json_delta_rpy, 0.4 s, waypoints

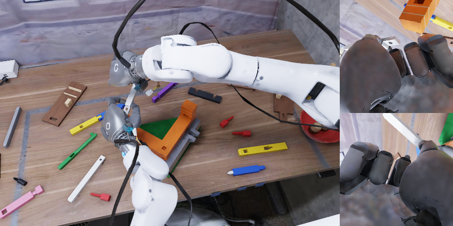R 569 86 276, 44 -23 -87, -59 -80 -9, 29, tips -31 -138 248, -31 -178 250, -8 -135 151, 11 -139 143, 32 -146 135. L 564 104 204, 76 -42 -50, 49 87 1, 15, tips -19 155 237, -19 177 238, 0 141 147, 18 145 139, 35 150 128. Camera 48 86 883, 55 -12 -83, -21 -98 0

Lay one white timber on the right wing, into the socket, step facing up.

{"right": {"position": {"x": 1.3, "y": 1.5, "z": 2.1}, "rotation": {"roll": -0.1, "pitch": -0.3, "yaw": -0.2}, "grip": 0.32}, "left": {"position": {"x": -15.4, "y": 5.5, "z": -5.6}, "rotation": {"roll": 0.3, "pitch": 0.0, "yaw": 0.0}, "grip": 0.00, "thumb": {"thumb_x": 0.0, "thumb_y": -0.1, "thumb_z": 0.1}}}
